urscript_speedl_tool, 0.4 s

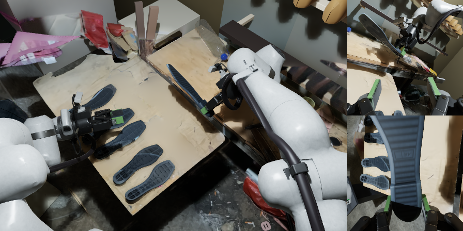R 132 1023 611, -61 77 -18, 54 57 62, 47. L -186 962 548, 97 -1 24, 18 -64 -75, 74. Camera 1206, 0 87 49, 100 0 0

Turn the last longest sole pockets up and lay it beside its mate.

speedl(in_tool([0.040, -0.086, 0.065, 0.39, 0.26, -0.03]), a=5) # right
rq_move(231) # right
speedl(in_tool([0.000, 0.000, 0.000, 0.00, 0.00, 0.00]), a=5) # left
rq_move(34) # left
